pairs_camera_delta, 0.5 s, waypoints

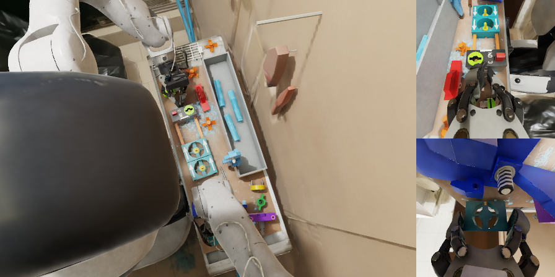R 42 305 984, 12 62 78, 96 -26 6, 101. L -97 -115 1052, 29 90 33, -94 32 -6, 0. Camera 1056, 0 -19 -98

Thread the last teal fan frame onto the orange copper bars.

R: position x=+3 y=+1 z=+0 rotation rx=-0.3 ry=+0.8 rz=-0.8 grip=-39 | L: position x=-1 y=+1 z=+0 rotation rx=+0.1 ry=+0.1 rz=+0.0
